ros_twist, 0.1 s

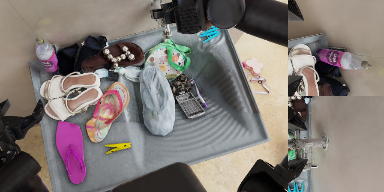R 600 -205 278, 57 -1 -82, -2 -100 0, 59. L 481 322 149, 78 -24 -58, -29 -96 1, 103. Camera 152 -2 1010, 26 -7 -96, -28 -96 0

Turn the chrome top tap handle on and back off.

right_twist: {linear: {x: 0.001, y: 0.003, z: -0.006}, angular: {x: 0.01, y: 0.06, z: 0.59}}
right_gripper: {position: 0.030}
left_twist: {linear: {x: 0.000, y: 0.000, z: 0.000}, angular: {x: 0.00, y: 0.00, z: 0.00}}
left_gripper: {position: 0.103}
